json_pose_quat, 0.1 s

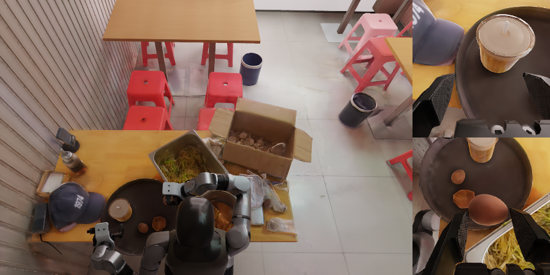R 190 121 191, 1 66 -75, 100 3 4, 47. L 97 370 96, 78 13 -61, 17 -98 1, 81. Camera -151 -12 1193, 54 -1 -84, 0 -100 2
{"right": {"position": [0.190, 0.121, 0.191], "rotation": [0.238, -0.647, -0.677, -0.257], "gripper": 0.047}, "left": {"position": [0.097, 0.370, 0.096], "rotation": [0.035, -0.894, -0.080, -0.439], "gripper": 0.081}}

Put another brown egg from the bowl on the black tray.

{"right": {"position": [0.195, 0.149, 0.176], "rotation": [0.220, -0.661, -0.669, -0.260], "gripper": 0.043}, "left": {"gripper": 0.082}}
